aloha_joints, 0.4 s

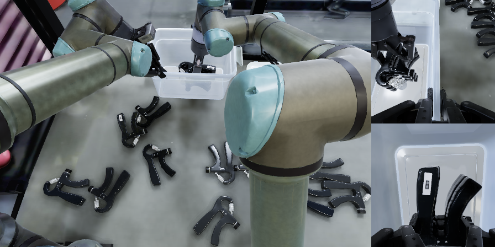R joints 101 -48 73 -118 -83 -74, 698 10 66, 0 13 -99, -100 6 0, 60. L joints 72 -72 102 -132 -120 -110, 582 123 175, 0 -53 -85, -100 0 0, 12. Camera 75 1 765, 47 5 -88, 5 -100 -2
[1.262, -1.253, 1.787, -2.299, -2.097, -1.920, 0.13, 1.771, -0.841, 1.282, -2.058, -1.442, -1.293, 0.69]

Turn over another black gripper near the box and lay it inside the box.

[1.262, -1.253, 1.787, -2.299, -2.097, -1.920, 0.00, 1.773, -0.835, 1.271, -2.042, -1.449, -1.292, 0.83]
